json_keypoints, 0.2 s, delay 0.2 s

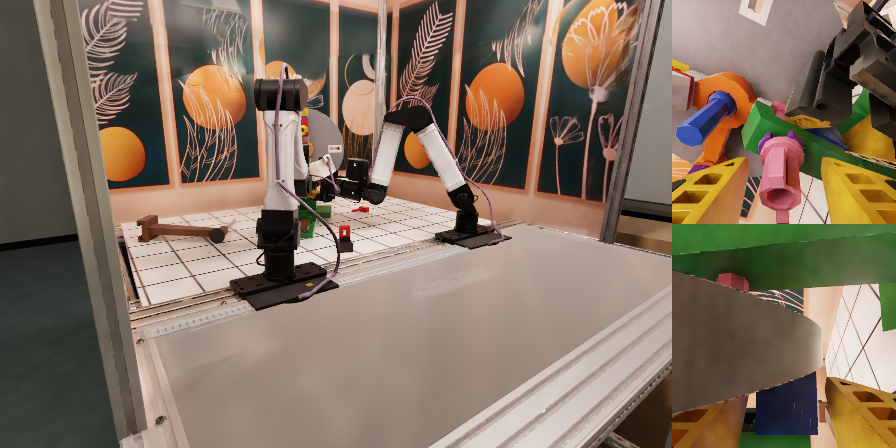R 403 0 139, 91 40 8, 5 8 -100, 51. L 358 45 180, 83 -56 2, -22 -36 -91, 48. Camera -667 608 328, 80 -54 -26, -55 -83 0
{"right": {"points": [293.6, -48.2, 129.5, 401.2, -2.8, 174.3, 404.8, 2.9, 103.5]}, "left": {"points": [258.5, 111.3, 176.9, 351.0, 32.5, 148.9, 365.6, 56.8, 210.2]}}

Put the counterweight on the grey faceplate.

{"right": {"points": [275.3, -56.3, 126.9, 383.6, -12.6, 172.4, 387.4, -6.9, 100.5]}, "left": {"points": [235.4, 127.4, 177.0, 327.6, 48.2, 148.7, 342.6, 73.1, 210.8]}}
